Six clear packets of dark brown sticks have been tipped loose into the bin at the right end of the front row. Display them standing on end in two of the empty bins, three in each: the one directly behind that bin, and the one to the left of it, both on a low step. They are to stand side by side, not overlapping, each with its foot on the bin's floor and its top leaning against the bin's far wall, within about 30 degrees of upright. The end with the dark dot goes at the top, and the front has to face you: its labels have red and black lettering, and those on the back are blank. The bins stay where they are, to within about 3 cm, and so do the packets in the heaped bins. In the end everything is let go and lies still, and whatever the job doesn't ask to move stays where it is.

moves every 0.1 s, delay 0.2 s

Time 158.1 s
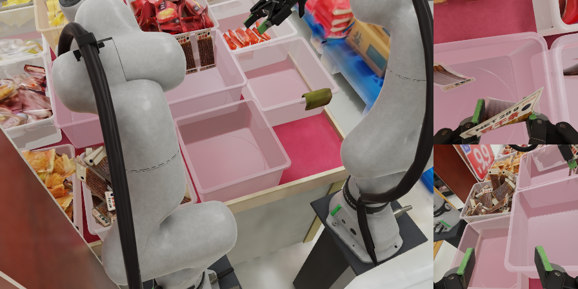C554 R530683493428540443456537582076e598606425 L425724498509594532597484520052e465615379

R500498499 L492511510498496501490
R501499498 L492510511498496501490
R501499498 L492509512499496501490
R501499498 L492509512499497500490
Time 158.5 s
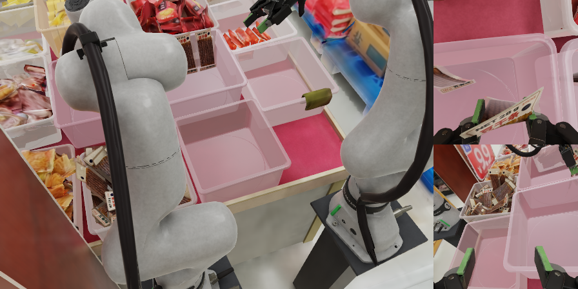C554 R530683493428540443456537582076e598606425 L425727499508595532596485522052e465617381

R501499498 L492510512499497500490
R501499498 L492507511
R501499498 L493505510
R501499498 L493503508
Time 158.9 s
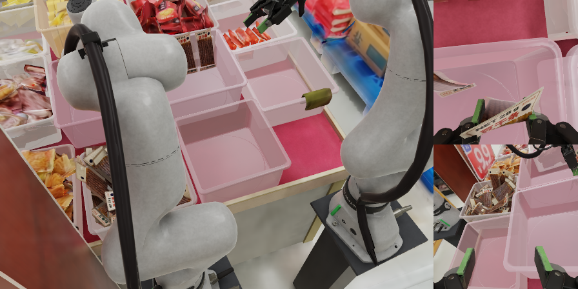C554 R530683493428540443456537582076e598606425 L425729501507595532596485523052e465619382

L494502507
L494502506
L495502505
L496502503
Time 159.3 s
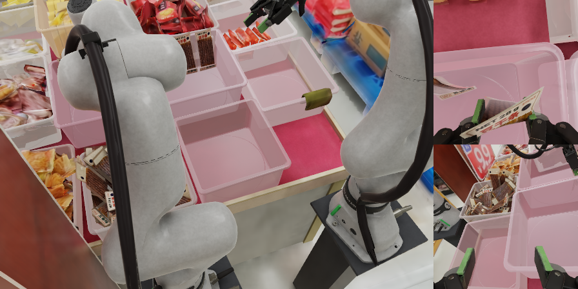C554 R530682493428540443456537582076e598606425 L424729502506595532596485524052e464620383

L497501501
hold
L500499497
L501499497
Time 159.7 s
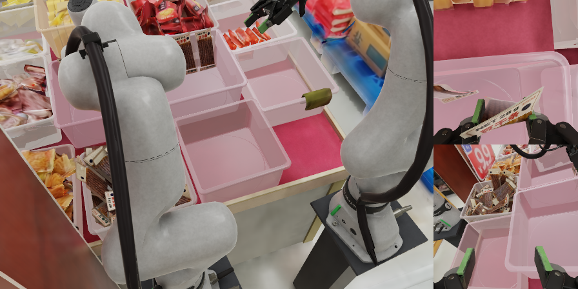C554 R530682492428540443456537582076e598606425 L423730503506595532596486525052e464621384

L502499498
L503499498
L502499499
L502499499
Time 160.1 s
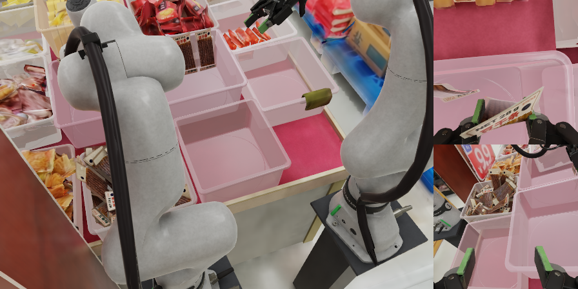C554 R530682492428540443456537582076e598606425 L423730503506595531596485525052e464621384

L502499499
L502499499
L502499499
L502499499
L502499499
L501499499
L501499498
L500499498
L500499498
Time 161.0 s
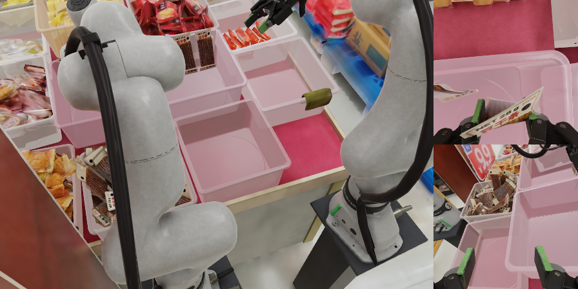C554 R530682492428540443456537582076e598606425 L423730503506595531596485525052e464621384

hold
L500500498
L500500498
L500501498
L501501499
L501501501
L501502504
L501503507500501500490
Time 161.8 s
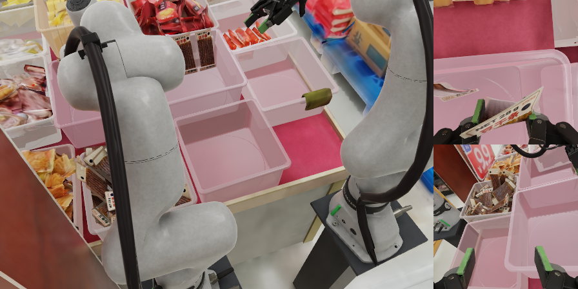C554 R530682492428540443456537582076e598606425 L423730503507595531596485525052e464621384

L500505509
L499506512
L498507512
L497509513
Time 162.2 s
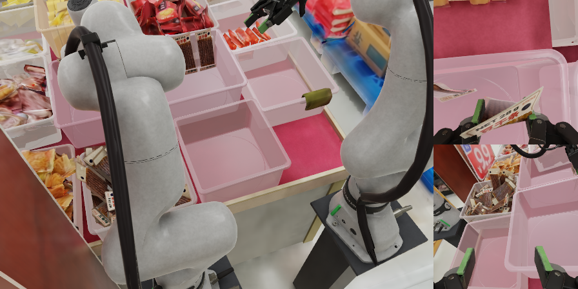C554 R530682493428540443456537582076e598606425 L424730503507595531596485525052e464621384

L496510514
L496510514
L496509514
L496507513
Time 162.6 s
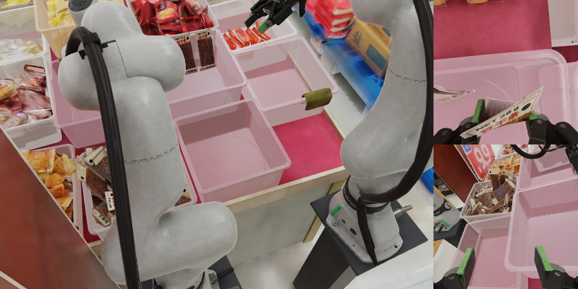C554 R530682493428540443456537582076e598606425 L424731504507595530596485524052e464622385

L496506513
L496505512
L496505512
L496504510
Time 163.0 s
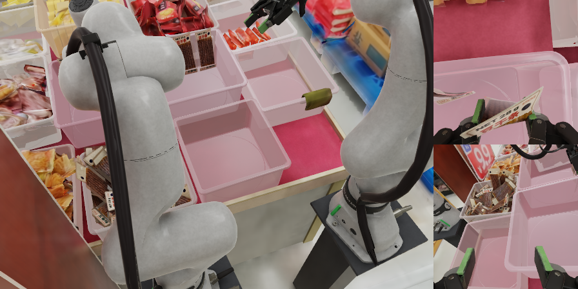C554 R530682493428540443456537582076e598606425 L424732505507595531596485524052e463623386

L497503508
L498502505
L499500502
hold
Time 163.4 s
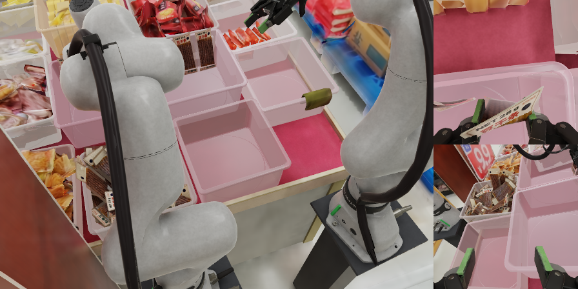C554 R530682493428540443456537582076e598606425 L423733507507595531596485524052e463625387

L500498498
L500498498
L500499497
L500499497
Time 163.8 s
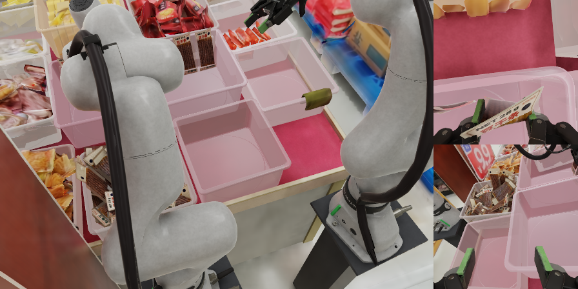C554 R530682492428540443456537582076e598606425 L423733507507595531596485524052e463625388

L501499497
L501499498
L501499498
L501499498
L501499498
L501499498
L501499498
L501499498
L501499498
L501500498
L501500498
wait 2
L500500499500501501515
L500500500500501501515
L500500500500500501515
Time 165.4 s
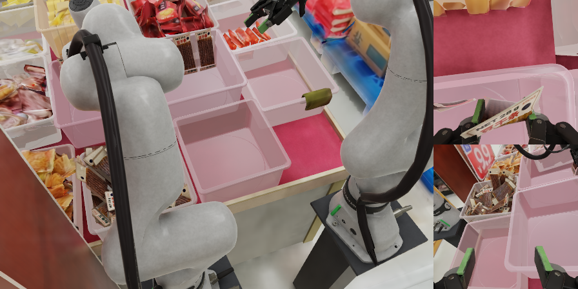C554 R530682492428540443456537582076e598606425 L423733507507595530596485524055e463625387

L500500500500500500509
L500500496
L501500492
L502495485
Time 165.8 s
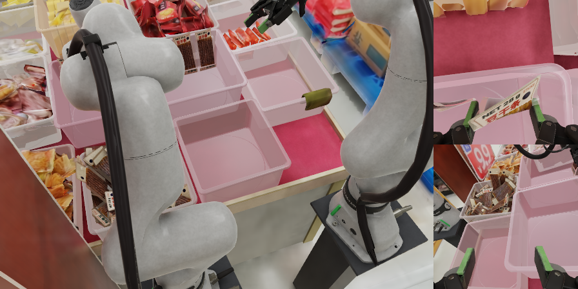C554 R530682492428540443456537582076e598606425 L424732507507595531596485524067e463624387

L504489479
L505476471501498502500
L505466465501497504500
L508453462501495505500
